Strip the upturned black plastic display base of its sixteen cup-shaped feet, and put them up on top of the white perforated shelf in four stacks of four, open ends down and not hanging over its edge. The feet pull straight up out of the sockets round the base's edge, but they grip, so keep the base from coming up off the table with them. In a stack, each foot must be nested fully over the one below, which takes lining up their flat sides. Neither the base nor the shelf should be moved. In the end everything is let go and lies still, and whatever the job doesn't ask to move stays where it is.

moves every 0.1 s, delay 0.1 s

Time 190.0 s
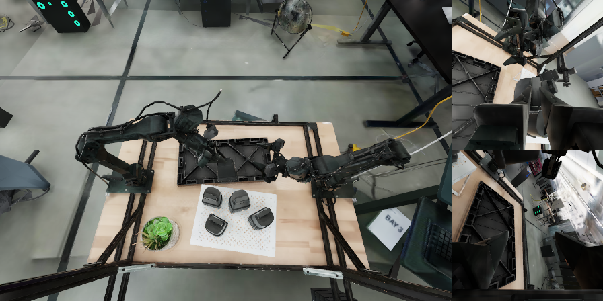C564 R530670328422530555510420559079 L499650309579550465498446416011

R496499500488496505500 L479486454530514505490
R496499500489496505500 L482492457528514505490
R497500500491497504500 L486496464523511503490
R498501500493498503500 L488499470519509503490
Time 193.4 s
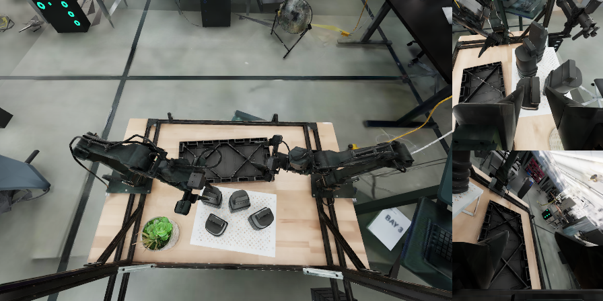C564 R528670329416532544514435575079 L487658284567571479474495403036

L485470504
L483473505
L483477505
L483478505
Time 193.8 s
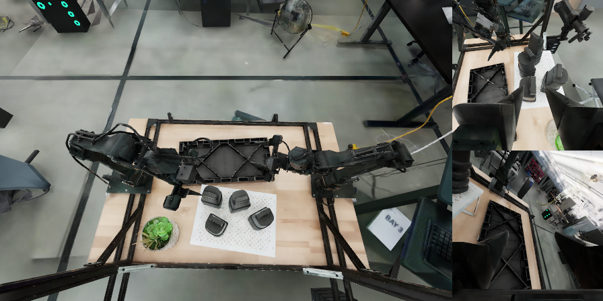C564 R528670329416532544514435575079 L481647286568571478474495404036

L485482504
L488486503
L494493502
L498498501
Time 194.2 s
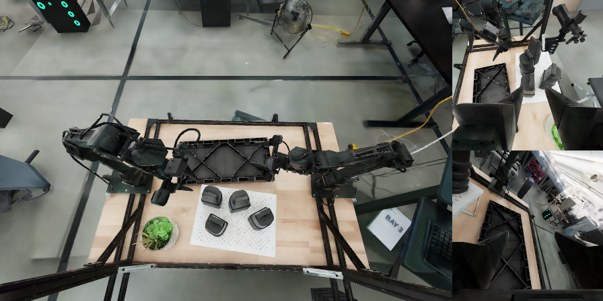C564 R528670329416532544514435575079 L476640288568570478474495404036

hold
hold
hold
hold
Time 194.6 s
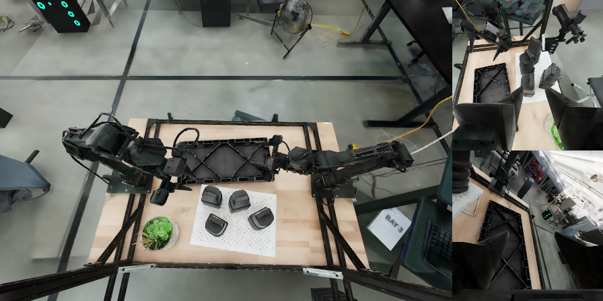C564 R528670329416532544514435575079 L475640288568571478474495404036

hold
hold
hold
hold
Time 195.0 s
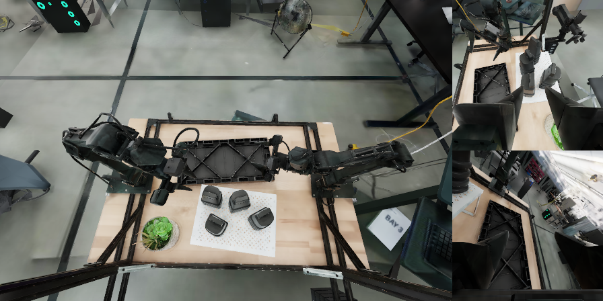C564 R528670329416532544514435575079 L475640288568570478474495404036

hold
hold
hold
hold
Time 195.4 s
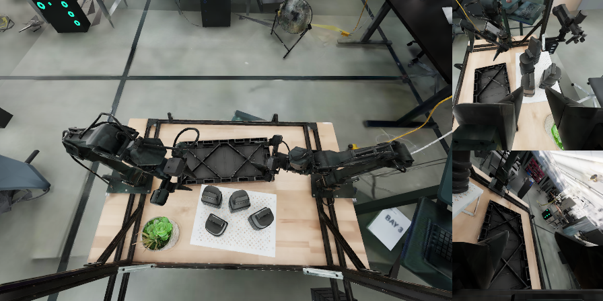C564 R528670329416532544514435575079 L475640288568571478474495404036

hold
hold
hold
hold
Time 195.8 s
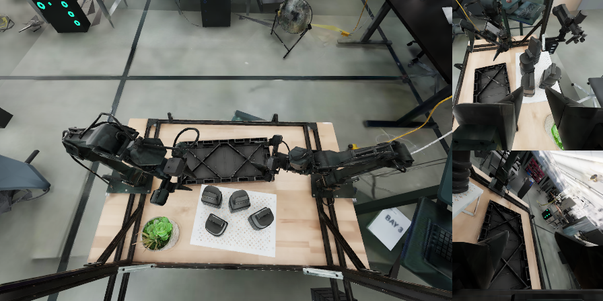C564 R528670329416532544514435575079 L475640288568571478474495404036

done
